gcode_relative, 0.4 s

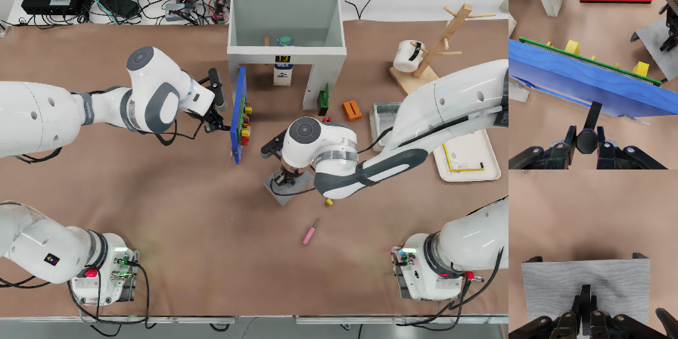R 241 -89 87, 1 0 -100, 65 -76 0, 10. L 381 141 210, 8 -38 -92, -97 -23 1, 23. Camera -89 21 1043, 35 1 -94, 0 -100 -1

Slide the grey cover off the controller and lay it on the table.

T1 G91 G1 X0.0 Y0.6 Z-19.7 A-2.0 B2.4 C-0.1 S0.0
T2 G91 G1 X0.0 Y0.0 Z0.0 A0.0 B0.0 C0.0 S0.0
